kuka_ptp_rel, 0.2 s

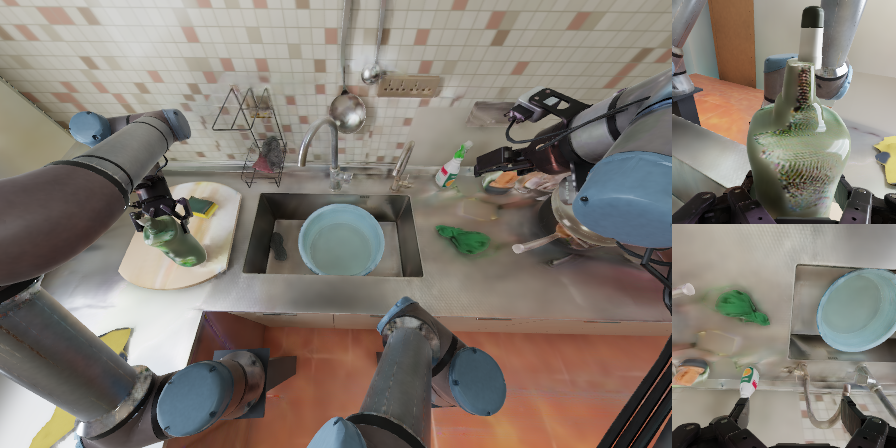R joints 44 -126 111 -94 -70 -41, 376 -347 615, 47 2 -88, 1 100 2, 88. L joints 103 -59 80 -49 -98 -7, 372 463 383, -82 -32 -48, -39 92 5, 73. Camera 67 2 966, 49 -2 -87, -4 -100 0

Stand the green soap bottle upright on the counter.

L: PTP_REL {A1 -0.01, A2 -0.55, A3 -0.99, A4 1.55, A5 0.00, A6 -0.01}
L: GRIP(32.5)
